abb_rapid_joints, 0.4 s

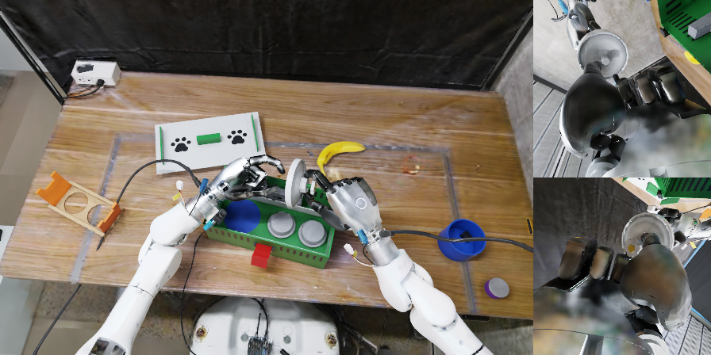R joints -71 -58 -14 -123 -40 4 -33, 488 -80 275, 60 64 -48, -61 -2 -79, 31, tips -28 -141 239, -27 -183 241, -7 -144 142, 13 -146 137, 32 -150 128. L joints 49 21 22 -82 -27 -26 -35, 503 -14 265, -27 -94 22, 95 -29 -9, 32, tips -34 148 232, -35 190 233, -12 153 144, 5 159 133, 24 162 123. Camera 111 -8 1038, 46 2 -89, 5 -100 0
T_ROB_R: MoveAbsJ [-70.5,-57.8,-14.5,-123.2,-40.5,4.5,-33.5], vmax, fine, tool0;
T_ROB_R: g_MoveTo 30.7;
T_ROB_R: Set_thumb [-28.3,-141.0,239.2];
T_ROB_R: Set_index [-27.2,-182.8,240.7];
T_ROB_R: Set_middle [-7.5,-144.2,142.1];
T_ROB_R: Set_ring [12.7,-145.8,137.2];
T_ROB_R: Set_little [32.1,-149.6,127.9];
T_ROB_L: MoveAbsJ [49.3,21.3,22.3,-81.5,-27.3,-26.4,-34.7], vmax, fine, tool0;
T_ROB_L: g_MoveTo 31.7;
T_ROB_L: Set_thumb [-33.7,148.3,231.8];
T_ROB_L: Set_index [-34.9,190.4,233.3];
T_ROB_L: Set_middle [-12.3,152.7,144.3];
T_ROB_L: Set_ring [5.3,158.6,133.1];
T_ROB_L: Set_little [24.0,162.3,122.8];

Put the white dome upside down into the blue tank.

T_ROB_R: MoveAbsJ [-70.4,-57.8,-14.5,-123.2,-40.5,4.5,-33.5], vmax, fine, tool0;
T_ROB_R: g_MoveTo 0.0;
T_ROB_R: Set_thumb [-28.6,-140.3,239.4];
T_ROB_R: Set_index [-27.2,-182.7,240.7];
T_ROB_L: MoveAbsJ [50.2,21.4,23.2,-84.7,-25.6,-24.3,-31.6], vmax, fine, tool0;
T_ROB_L: g_MoveTo 30.7;
